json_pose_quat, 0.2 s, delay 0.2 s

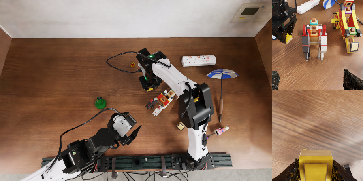R 367 -58 73, -2 0 -100, 32 -95 0, 31. L 161 30 203, 60 -69 -41, -76 -65 -1, 74. Camera 14 29 860, 39 -2 -92, -2 -100 1
{"right": {"position": [0.367, -0.058, 0.073], "rotation": [0.001, 0.987, 0.161, -0.010], "gripper": 0.031}, "left": {"position": [0.161, 0.030, 0.203], "rotation": [0.221, 0.763, -0.353, 0.495], "gripper": 0.074}}

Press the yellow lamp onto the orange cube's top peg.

{"right": {"position": [0.343, -0.109, 0.146], "rotation": [-0.010, 0.961, 0.273, 0.042], "gripper": 0.000}, "left": {"position": [0.161, 0.030, 0.204]}}
